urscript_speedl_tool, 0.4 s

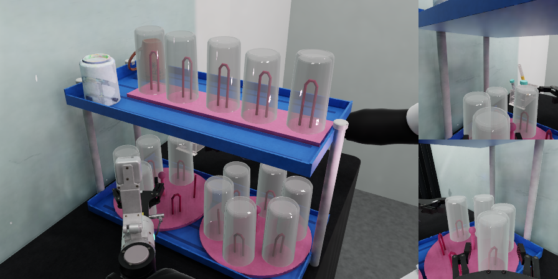R -17 493 875, -94 -1 -33, -33 0 94, 70. L -159 496 682, -16 1 99, 99 0 16, 71. Camera 631, 0 49 87, 100 0 0

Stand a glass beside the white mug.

speedl(in_tool([0.000, 0.000, 0.000, 0.00, 0.00, 0.00]), a=5) # right
rq_move(1) # right
speedl(in_tool([-0.002, -0.001, 0.033, 0.00, 0.00, 0.00]), a=5) # left
rq_move(0) # left
